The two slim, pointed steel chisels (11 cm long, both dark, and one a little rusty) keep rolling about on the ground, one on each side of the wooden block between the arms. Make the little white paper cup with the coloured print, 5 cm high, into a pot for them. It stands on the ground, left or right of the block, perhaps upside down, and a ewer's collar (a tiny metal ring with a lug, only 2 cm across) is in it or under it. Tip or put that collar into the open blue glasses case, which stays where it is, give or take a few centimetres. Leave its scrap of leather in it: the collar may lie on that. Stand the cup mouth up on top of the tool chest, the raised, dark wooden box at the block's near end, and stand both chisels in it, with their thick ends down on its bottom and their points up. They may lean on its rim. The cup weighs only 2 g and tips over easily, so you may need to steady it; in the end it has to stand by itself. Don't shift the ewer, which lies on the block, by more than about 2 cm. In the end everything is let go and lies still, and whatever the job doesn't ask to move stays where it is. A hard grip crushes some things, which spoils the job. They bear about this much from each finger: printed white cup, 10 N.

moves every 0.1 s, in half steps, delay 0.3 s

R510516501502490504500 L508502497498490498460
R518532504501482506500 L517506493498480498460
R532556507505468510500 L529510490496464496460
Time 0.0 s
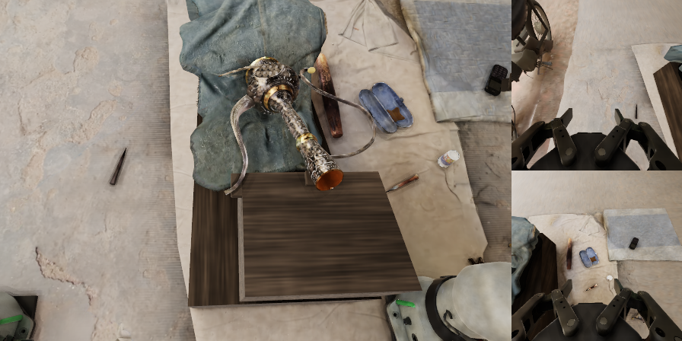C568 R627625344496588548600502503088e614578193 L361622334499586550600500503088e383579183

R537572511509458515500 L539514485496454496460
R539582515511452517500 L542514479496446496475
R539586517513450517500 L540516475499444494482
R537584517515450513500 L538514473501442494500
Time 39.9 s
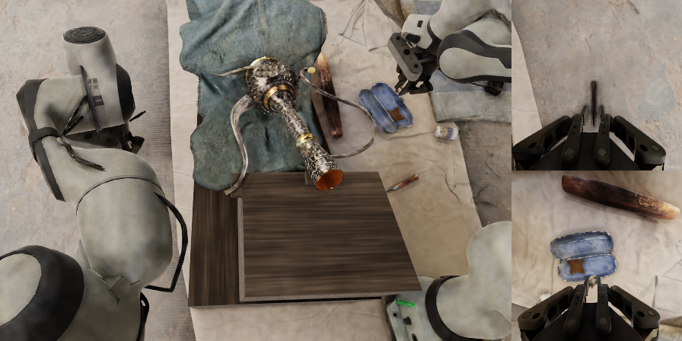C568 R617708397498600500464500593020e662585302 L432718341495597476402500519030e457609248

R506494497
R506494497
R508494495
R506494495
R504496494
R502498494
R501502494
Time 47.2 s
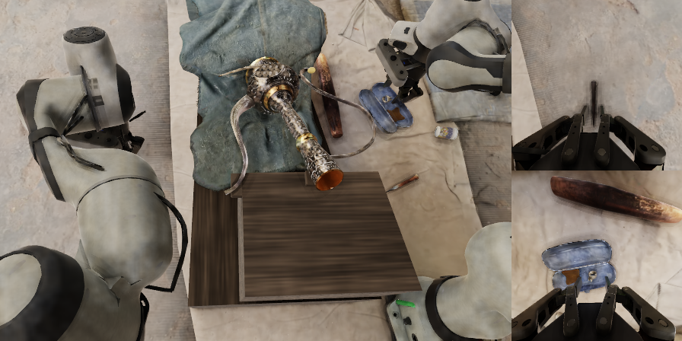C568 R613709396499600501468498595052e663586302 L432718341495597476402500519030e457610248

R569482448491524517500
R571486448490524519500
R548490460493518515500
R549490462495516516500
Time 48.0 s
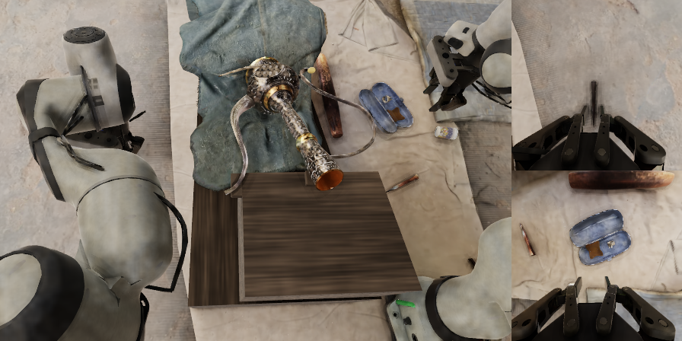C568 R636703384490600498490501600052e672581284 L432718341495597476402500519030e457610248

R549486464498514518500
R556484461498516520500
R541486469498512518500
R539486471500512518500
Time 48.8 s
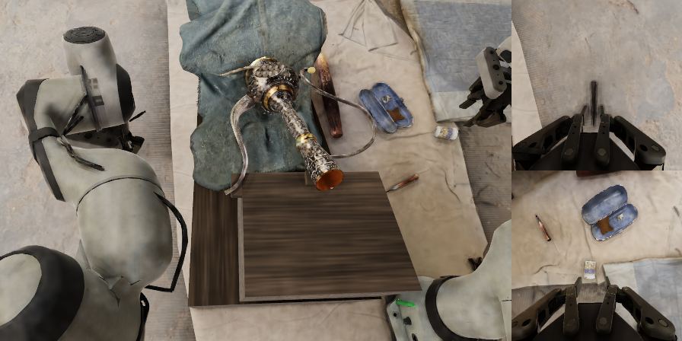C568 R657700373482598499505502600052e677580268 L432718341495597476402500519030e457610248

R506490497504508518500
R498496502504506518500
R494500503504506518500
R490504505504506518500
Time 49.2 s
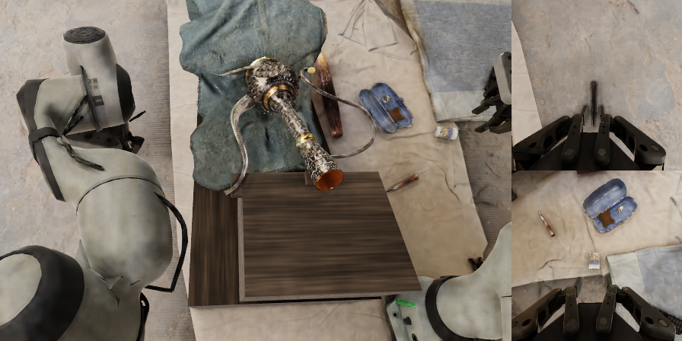C568 R663699369480598500510502600052e678580263 L432718341495597476402500519030e457610248

R489506507506506519500
R491510507506506519500
R487508511506506519500
R485508515506504519500
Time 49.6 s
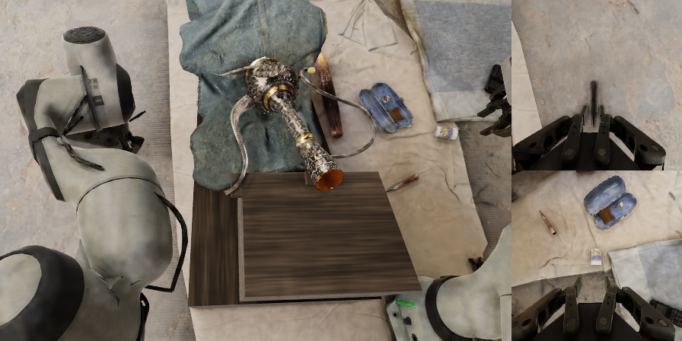C568 R665699367479598501512502599052e678580261 L432718341495597476402500519030e457610248

R480504518507502517500
R478504520509502517500
R478502520507502517500
R480502520507502517500
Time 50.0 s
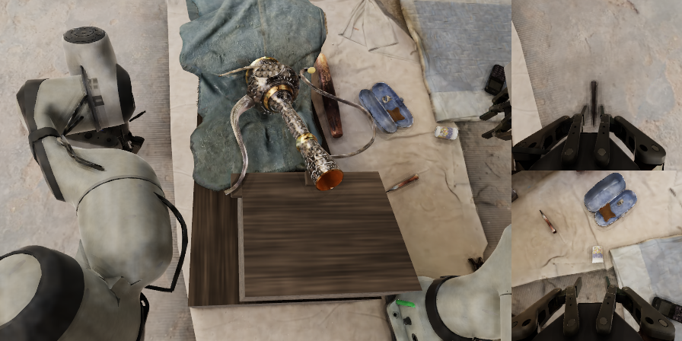C568 R666700366478598501514502599052e679580259 L432718341495597476402500519030e457610248

R483502517507502515500
R491502515505500510500
R497500512503500506500
R501500508
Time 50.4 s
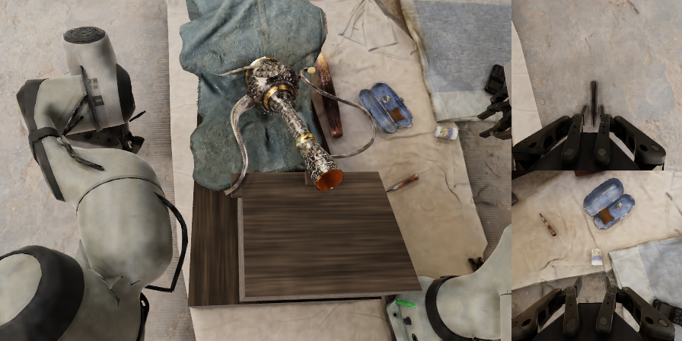C568 R664700367474597503515501599052e680582259 L432718341495597476402500519030e457610248

R502498504
hold
R502498496
R502498496
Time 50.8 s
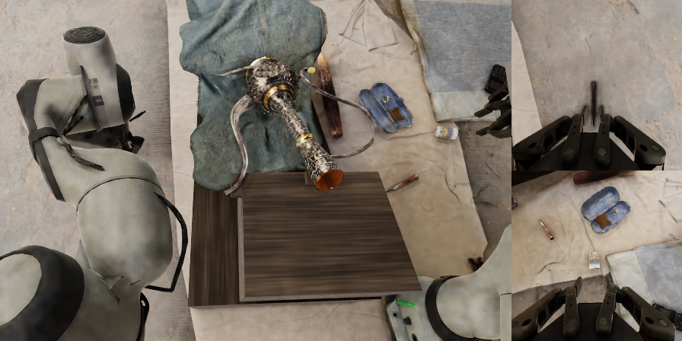C568 R663701369470595505515499599052e682584258 L432718341495597476402500519030e457610248

R502498496
R502498496
R502498496
R502498496
R504498496
R504498496
R506498497
R506500497
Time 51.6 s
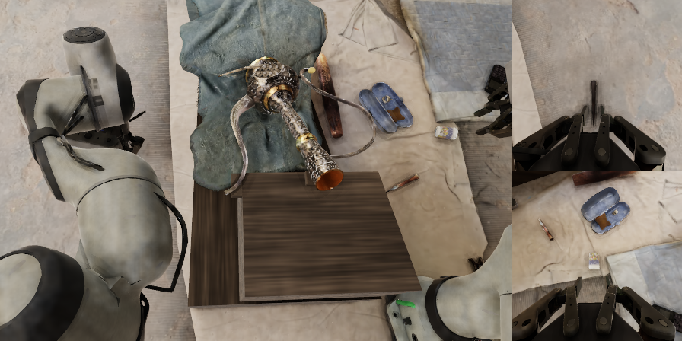C568 R663701369470595505514499599052e682585258 L432718341495597476402500519030e457610248

R504500496
hold
hold
hold
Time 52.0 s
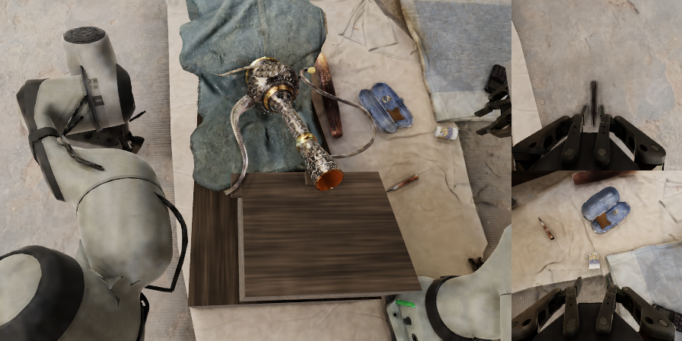C568 R663700368471596505514500599052e682584259 L432718341495597476402500519030e457610248

hold
hold
hold
R486520501
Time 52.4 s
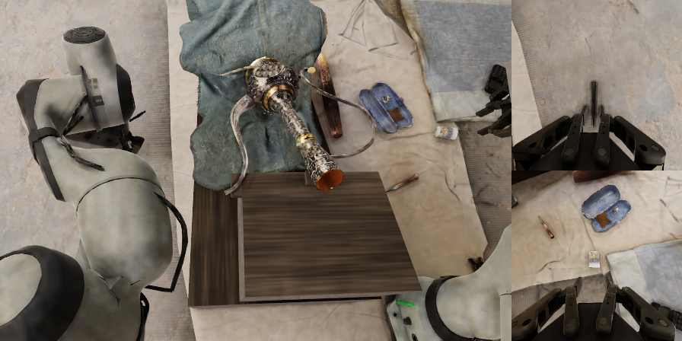C568 R664700368472596504514500599052e682584260 L432718341495597476402500519030e457610248

R478538504
R467556507
R463562513
R467560515
R477546514
R483540515
R487536513506500501500
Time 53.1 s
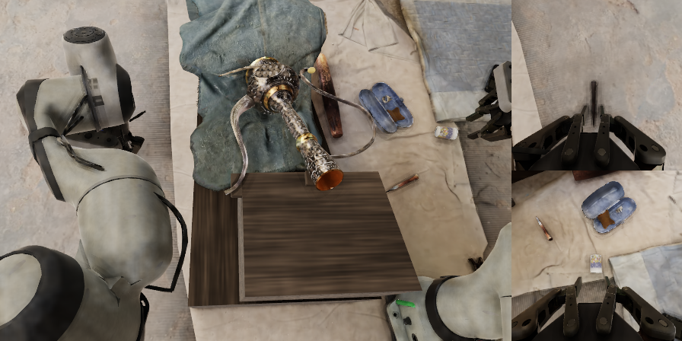C568 R659708368471596502514502599052e682585263 L432718341495597476402500519030e457610248

R489536513506500501500
R487534515506500502500
R485532517508500503500
R485532517508500503500
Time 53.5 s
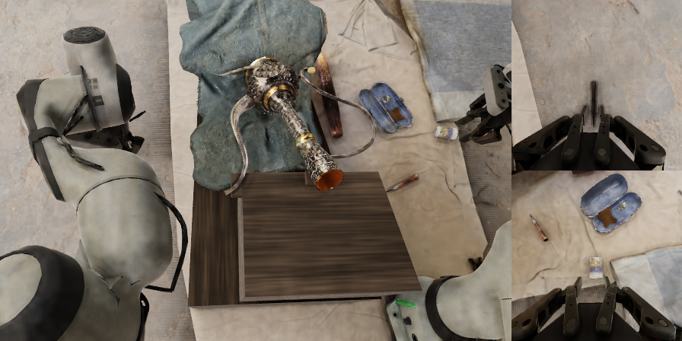C568 R658712368472596501514503599052e682585266 L432718341495597476402500519030e457610248

R486534519508502503500
R487534517508502505500
R487528517508502505500
R486522519508500505500
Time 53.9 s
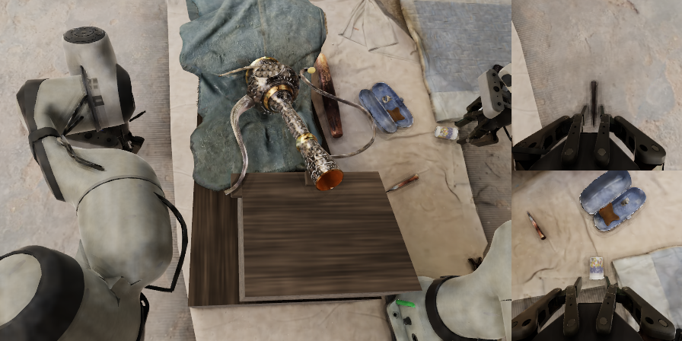C568 R658714368473596501513503599052e682586268 L432718341495597476402500519030e457610248

R488518519508500505500
R488516519508500505500
R488516519508502505500
R488516519508502505500
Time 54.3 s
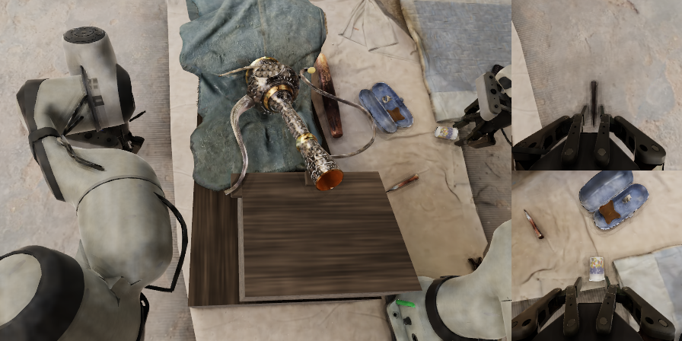C568 R657716367473596501514503599052e683587268 L432718341495597476402500519030e457610248

R489514517508500505500
R489512513506500504500
R493508509504500504500
R498504506
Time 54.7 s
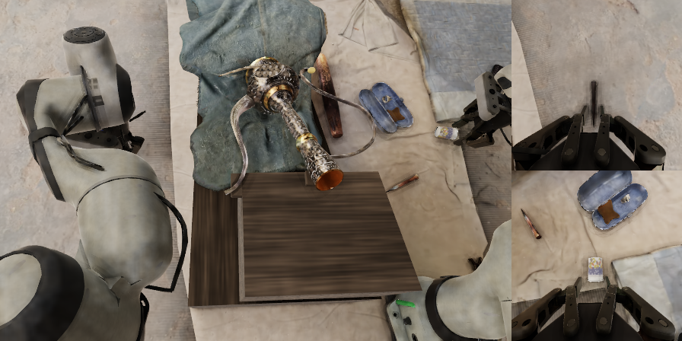C568 R657717369473596502514501599052e684589268 L432718341495597476402500519030e457610248

hold
R504496498
R502496494
R502496494
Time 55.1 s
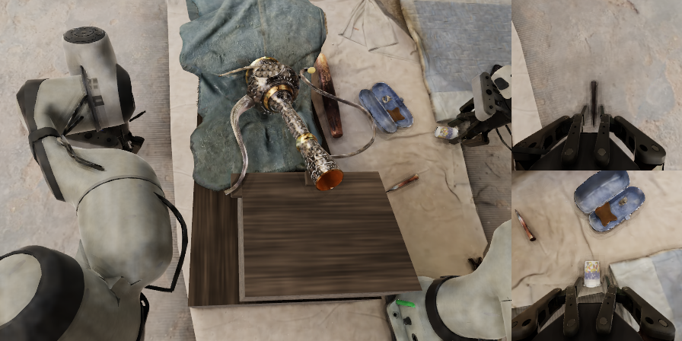C568 R655719370471596504514500599052e686592268 L432718341495597476402500519030e457610248

R501496494
R501496494
R501496494
R501496494
R501496494
R503498492
R503498492
R503498492
R502498494
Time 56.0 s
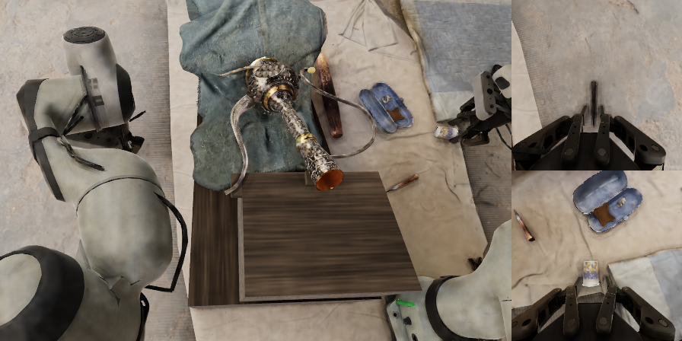C568 R656718371471595505514499599052e686592268 L432718341495597476402500519030e457610248

R502498494
R502498496
hold
hold
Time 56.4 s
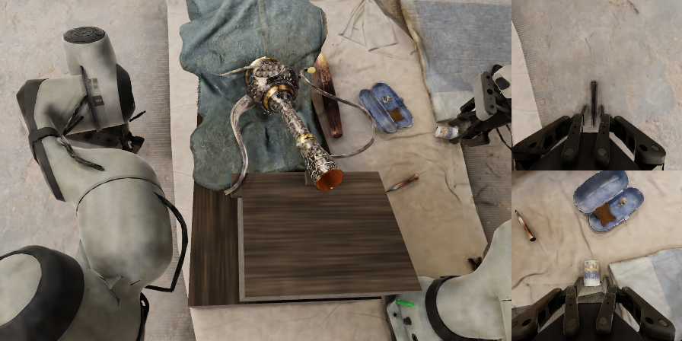C568 R656718370471596504514500599052e686592267 L432718341495597476402500519030e457610248

hold
hold
hold
hold
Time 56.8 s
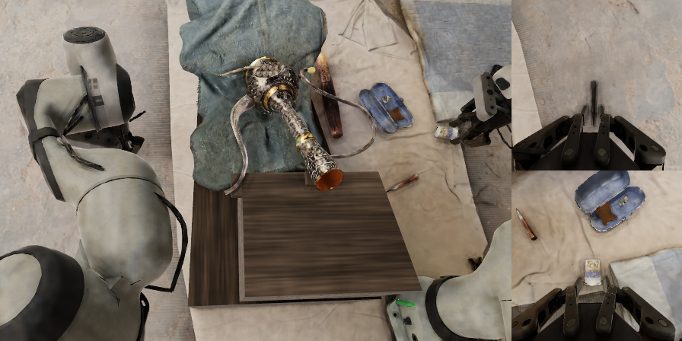C568 R656718370472596504514500599052e685591267 L432718341495597476402500519030e457610248

R498502502500500502483 L500500500500500500470
R498502502500500502483 L500500500500500500470
R498502502500500502484 L500500500500500500471
L500500500500500500486
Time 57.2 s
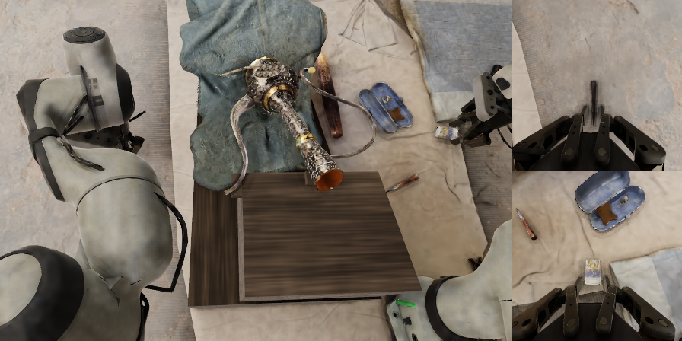C568 R656718370472596504514500599051e685591267 L432718341495597476402500519030e457610248

hold
L500504498
L500504498
L500504498
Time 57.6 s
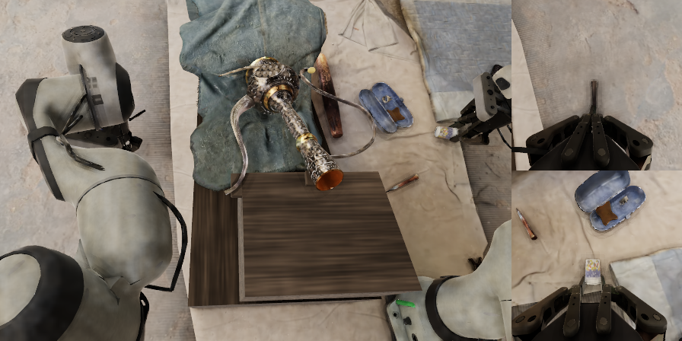C568 R656718370472596504514500599035e685591267 L432718341495597476402500519000e457609248

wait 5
R498496502
R498492502
R496462502
R496434502
R493410493504496498500
R490398481507494493500
